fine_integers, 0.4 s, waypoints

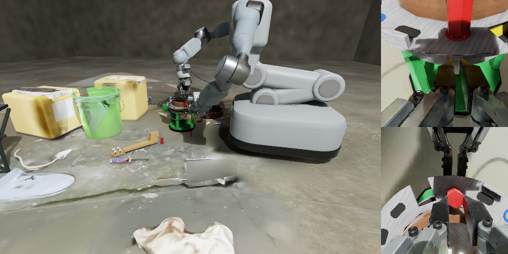R 356 12 226, -16 21 -96, 77 63 1, 16. L 351 22 153, 51 -74 -43, -83 -56 -3, 7. Camera 43 1275 603, 20 -89 -40, -98 -22 0
35570,1228,22649,-12399,-26175,-1841,1575,35114,2167,15348,20368,-11105,13011,748

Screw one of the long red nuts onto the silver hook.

35687,1190,22742,-17281,-23543,-2550,1058,35098,2176,15326,20372,-11110,13002,0
